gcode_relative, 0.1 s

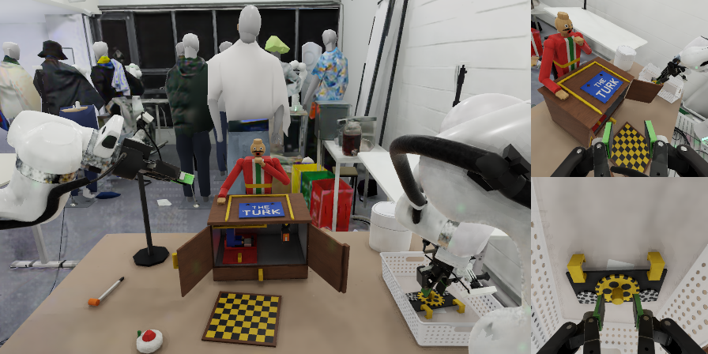R 441 -461 41, 25 6 -97, -21 98 1, 40. L 452 171 354, 34 -83 -44, -80 -50 32, 42. Camera -309 -22 623, 94 0 -33, 0 -100 -1

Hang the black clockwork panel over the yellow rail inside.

T1 G91 G1 X0.4 Y-0.3 Z-3.1
T2 G91 G1 X0.0 Y0.0 Z0.0 A0.0 B0.0 C0.0 S41.7
